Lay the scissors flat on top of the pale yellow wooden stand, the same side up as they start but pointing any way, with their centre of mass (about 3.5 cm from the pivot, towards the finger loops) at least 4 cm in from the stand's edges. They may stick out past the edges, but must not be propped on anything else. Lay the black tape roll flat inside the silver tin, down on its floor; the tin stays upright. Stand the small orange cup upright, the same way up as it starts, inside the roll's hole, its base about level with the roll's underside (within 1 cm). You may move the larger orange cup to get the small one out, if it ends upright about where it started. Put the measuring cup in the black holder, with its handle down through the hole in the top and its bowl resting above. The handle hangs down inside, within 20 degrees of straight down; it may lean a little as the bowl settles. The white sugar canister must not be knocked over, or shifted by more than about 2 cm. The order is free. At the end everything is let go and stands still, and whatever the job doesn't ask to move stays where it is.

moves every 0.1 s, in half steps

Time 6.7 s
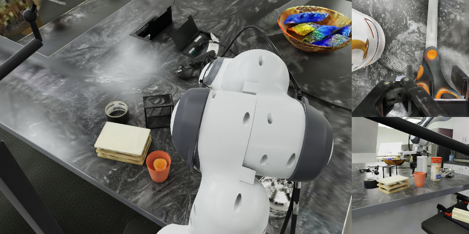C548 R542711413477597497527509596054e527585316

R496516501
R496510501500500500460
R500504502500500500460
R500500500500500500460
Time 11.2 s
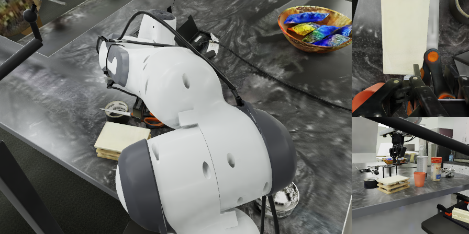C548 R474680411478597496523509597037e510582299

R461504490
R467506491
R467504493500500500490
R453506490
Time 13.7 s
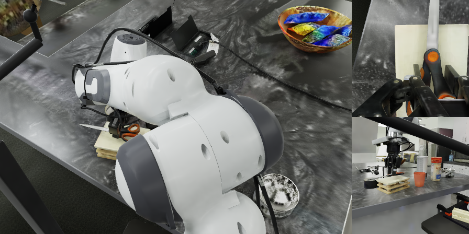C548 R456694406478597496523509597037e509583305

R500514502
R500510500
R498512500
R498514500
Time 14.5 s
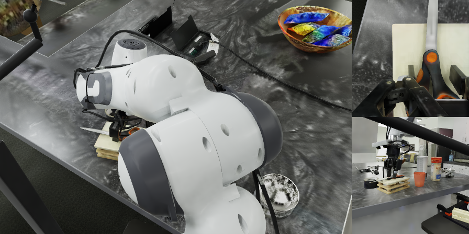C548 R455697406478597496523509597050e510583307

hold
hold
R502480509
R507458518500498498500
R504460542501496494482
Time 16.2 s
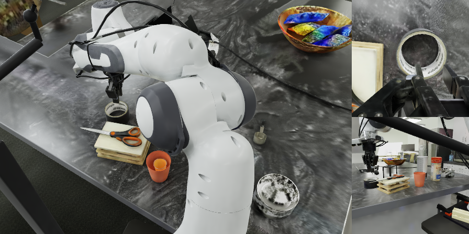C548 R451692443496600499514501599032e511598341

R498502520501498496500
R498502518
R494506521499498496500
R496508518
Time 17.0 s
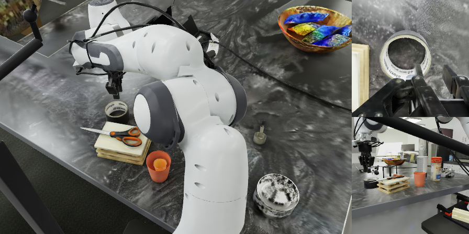C548 R450693450499600499512501599032e509603347

R498500508
hold
hold
hold
R500522500
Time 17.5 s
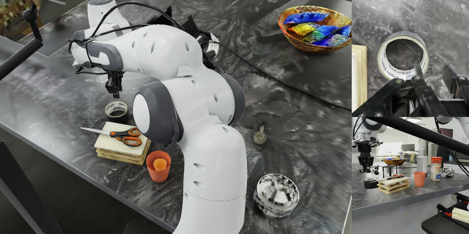C548 R450693450499600499512501599032e508604348

R498538498
R498542500
R498532502
R500520502
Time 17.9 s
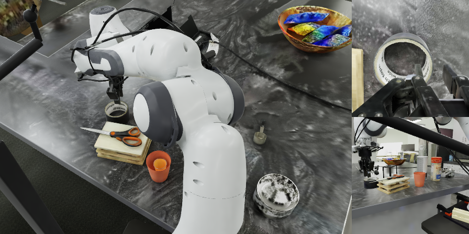C548 R450700450499600499512501599032e508605349

R498522502
R500520502
R500516502
R500510502
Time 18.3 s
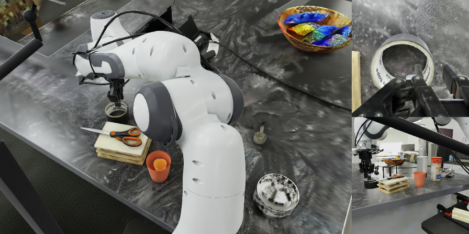C548 R450704450499600499512501599032e508606350

R498512502
R498514502
R498512500
R500508502502500498467
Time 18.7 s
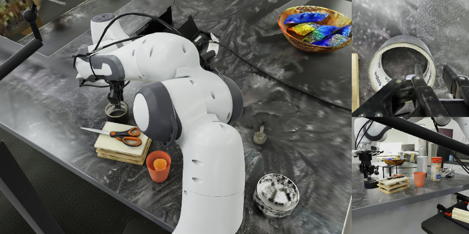C548 R450706450500600499512501599031e508606350

R500504502502500498467
R500502500500500500471
R500502500500500500481
R500500500500500500491
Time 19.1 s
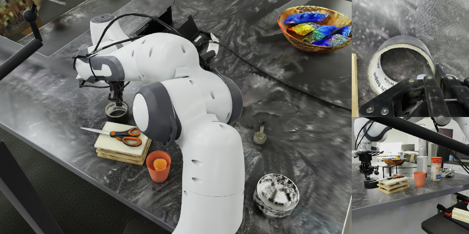C548 R450706450500600500512500599008e508606350

R498500500500500500492
R498500500500500500492
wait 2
R500486500
R500470500
R503438495500496500492
R504420491498494502492
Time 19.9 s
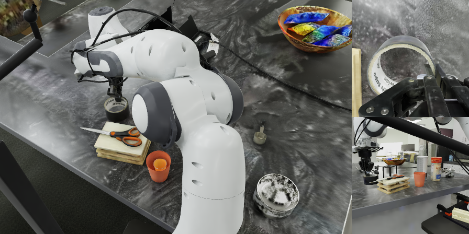C548 R450698450500600501510499599008e508604348

R514414482498494502492
R521422478498494502492
R524440472500494500492
R523450470500494500492
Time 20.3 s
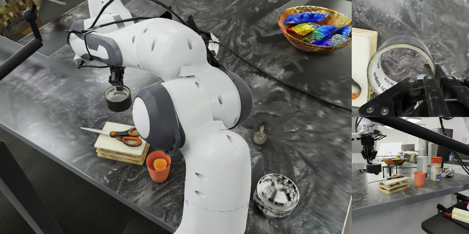C548 R454682446501600500506500600008e510598341

R512476480
R506494493
R498506500
R498504502
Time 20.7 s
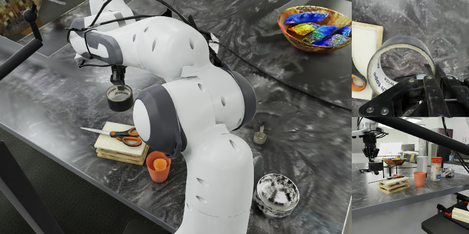C548 R456680444500600500506500600008e510596338

hold
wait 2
R513480486
R528462473500496502492
R541450459
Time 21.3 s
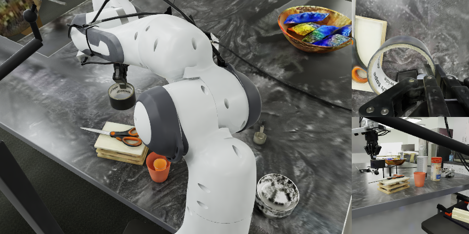C548 R459675441500600500504500600008e511593334

R543456458500494500492
R543468460500494500492
R545470460500496500492
R551470459500496502492
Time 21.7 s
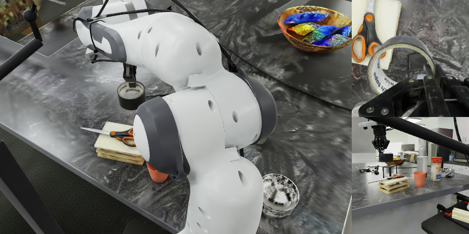C548 R468667433500600500500500600008e513587322

R551474459500494500492
R553478460
R553480460500496500492
R555482460500494502492
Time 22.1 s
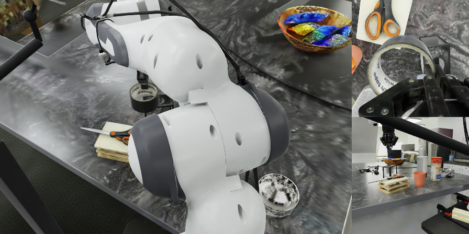C548 R479662426500600500497500600008e513584310

R557484461500494502492
R557486463500494502492
R555486462
R557486463500496500492
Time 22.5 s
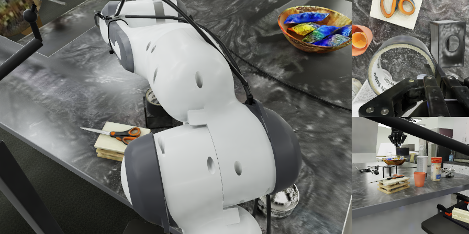C548 R491659418500600500493500600008e512582300

R557488463500494500492
R557490463500494500492
R559490463500494502492
R559492463500494502492
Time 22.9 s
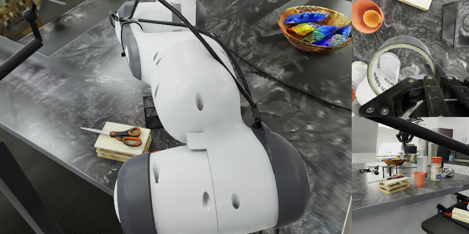C548 R504657411500600500489500599008e511582291

R559492463500494502492
R559492463500494500492
R559492463500494500492
R559494463
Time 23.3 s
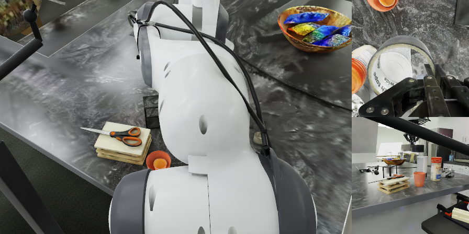C548 R516655404500600500485500599008e510582283

R560496465500494500492
R560498465500492500492
R559498463500494500492
R559500461500494500492
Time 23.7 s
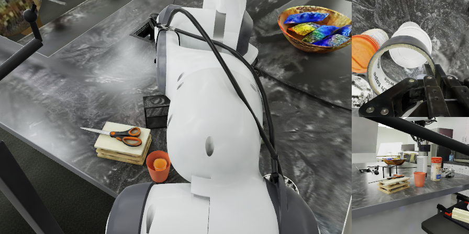C548 R528654397500600500480500598008e510583278

R559502463500494500492
R561504463500494500492
R561506463500494500492
R557510461500494500492
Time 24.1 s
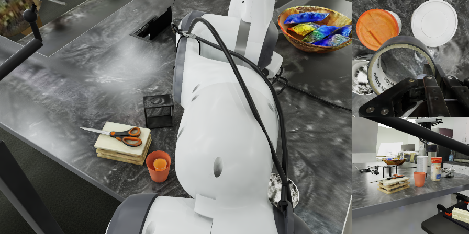C548 R541655390500600500476500597008e510584273

R557512463500494500492
R557516463500494500492
R556518465502494500492
R553524462502494500492
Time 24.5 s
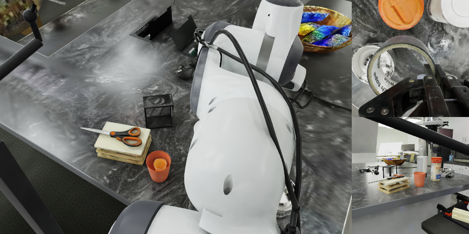C548 R552658382500600500472500596008e509585269

R551528461500492500492
R548534463500492500492
R548538467502494498492
R544544466502494498492
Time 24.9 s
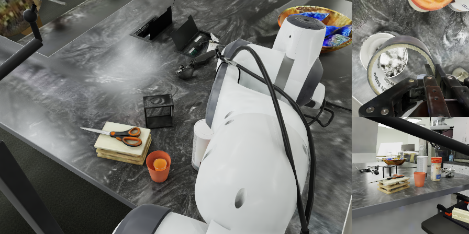C548 R562665375500600500467500595008e509586267

R540546463500494500492
R522528480
R519524486500496500492
R515528485
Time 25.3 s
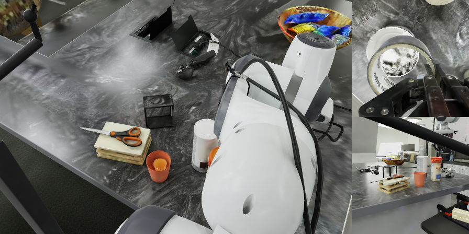C548 R567671370500600500465500594008e509586266

R521536480500496500492
R515522489
R507514493
R507516493500498498492
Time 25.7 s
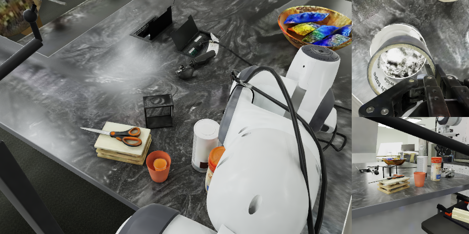C548 R570676367500600500463500593008e509586265

R508522491
R507518493502498500492
R505512495
R505512495
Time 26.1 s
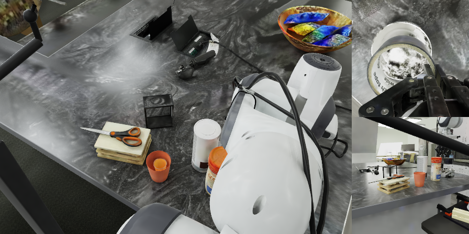C548 R571679366500600500462500592008e509586265

R503514495500498500492
R505514495
R505508497
R504504499
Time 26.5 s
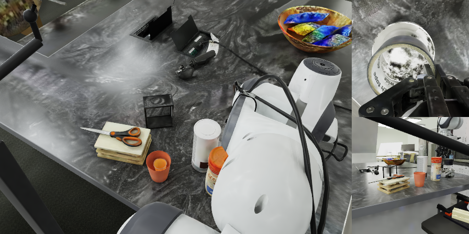C548 R571681365500600500461500592008e510586265

hold
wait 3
R498524500
R496542499
R494550499
